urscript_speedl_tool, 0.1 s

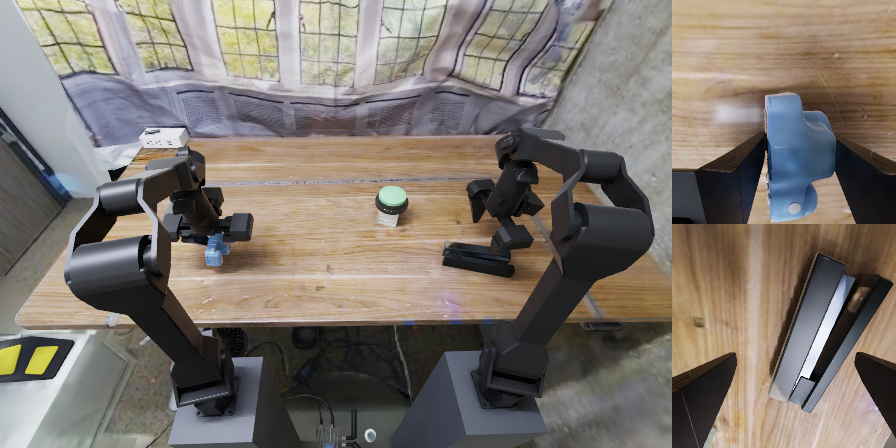R 344 549 491, -2 100 3, 13 3 -99, 86. L -277 563 476, -1 98 21, 100 0 1, 42. Camera 629, 0 72 69, 100 0 0

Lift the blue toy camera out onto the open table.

speedl(in_tool([0.039, 0.065, 0.019, -0.05, 0.04, 0.75]), a=5) # right
rq_move(0) # right
speedl(in_tool([0.000, 0.000, 0.000, 0.00, 0.00, 0.00]), a=5) # left
rq_move(144) # left
